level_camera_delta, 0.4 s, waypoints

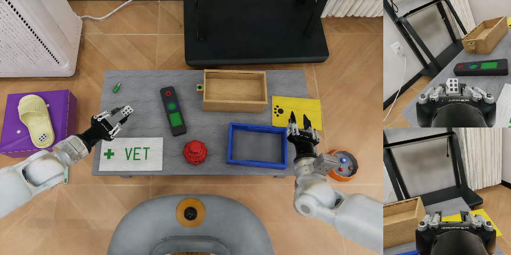R 346 811 337, 13 34 93, 96 18 -20, 40. L -219 822 355, 55 39 74, 63 39 -68, 27. Camera 1198, 0 94 34, 100 0 0

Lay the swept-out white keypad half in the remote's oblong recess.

R624547471489516507499 L646503490460530510473
